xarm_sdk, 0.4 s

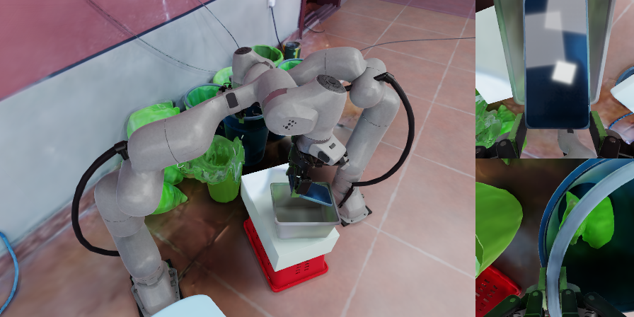R 407 -126 343, 1 1 -100, 67 -74 0, 15. L -159 -10 548, 4 9 -99, -92 39 0, 74. Camera -581 374 1236, 62 -30 -72, -44 -90 0
right.set_servo_cartesian([406.7, -125.9, 342.6, -179.9, -0.8, 42.4])
right.set_gripper_position(142)
left.set_servo_cartesian([-158.7, -9.9, 548.5, -179.8, 6.0, -113.2])
left.set_gripper_position(718)

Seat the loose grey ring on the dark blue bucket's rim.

right.set_servo_cartesian([402.5, -111.0, 324.0, -179.0, 0.1, 44.4])
right.set_gripper_position(0)
left.set_servo_cartesian([-156.3, -9.5, 512.0, -179.9, 6.0, -114.4])
left.set_gripper_position(327)
